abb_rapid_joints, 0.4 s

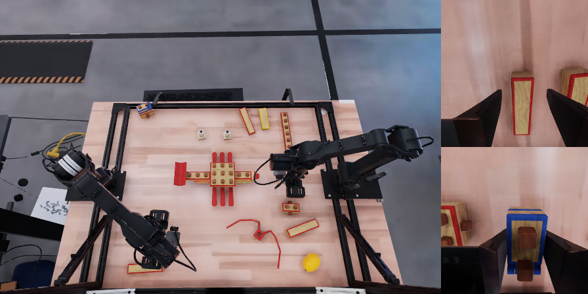R joints -1 80 45 -55 0 2, 5 -254 62, -1 0 -100, 100 -6 -1, 31. L joints -41 103 73 -59 1 -38, -216 223 72, 0 0 -100, -100 6 0, 49. Camera -301 15 1024, 42 0 -91, -1 -100 0
T_ROB_R: MoveAbsJ [-1.5,79.7,45.2,-54.9,-0.5,1.7], vmax, fine, tool0;
T_ROB_R: g_MoveTo 31.1;
T_ROB_L: MoveAbsJ [-41.3,102.9,73.0,-59.3,0.6,-37.9], vmax, fine, tool0;
T_ROB_L: g_MoveTo 49.1;

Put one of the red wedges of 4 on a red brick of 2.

T_ROB_R: MoveAbsJ [5.3,79.3,46.7,-56.8,-0.3,8.2], vmax, fine, tool0;
T_ROB_R: g_MoveTo 0.0;
T_ROB_L: g_MoveTo 49.2;
